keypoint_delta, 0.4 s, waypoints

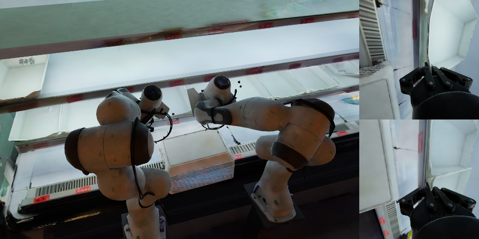R 113 860 1047, -17 84 52, -22 -54 81, 7. L -167 852 990, -18 81 55, -22 -58 78, 8. Camera 1135, 0 67 74, 100 0 0

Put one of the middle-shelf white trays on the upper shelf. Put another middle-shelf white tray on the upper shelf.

R524446431503486527507490513 L515452425503498504500490518
